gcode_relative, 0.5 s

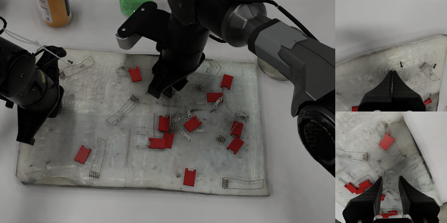R 380 -49 48, -1 7 -100, 84 -55 -5, 29. L 339 142 27, 24 -11 -96, 94 -23 26, 0. Camera -3 4 710, 44 -6 -89, 0 -100 7

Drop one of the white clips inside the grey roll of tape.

T1 G91 G1 X1.4 Y5.7 Z-12.6 A0.0 B0.0 C0.0 S29.3
T2 G91 G1 X0.0 Y-0.6 Z1.8 A0.1 B0.0 C0.2 S0.0
